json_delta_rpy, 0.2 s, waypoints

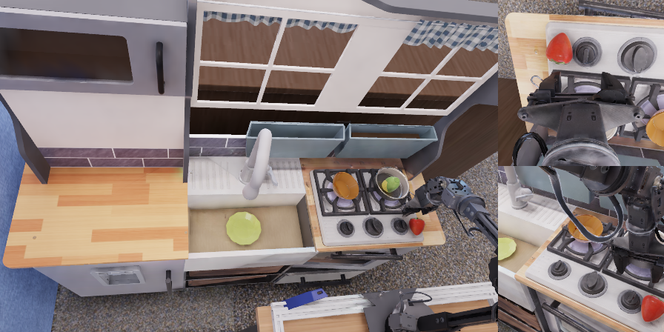R 266 -88 80, 5 -11 -99, -6 99 -12, 50. Camera -11 497 814, 47 -19 -86, -8 -98 18

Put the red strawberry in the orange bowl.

{"arm": {"position": {"x": -5.5, "y": -15.4, "z": -3.3}, "rotation": {"roll": 2.5, "pitch": 1.2, "yaw": -3.8}}}
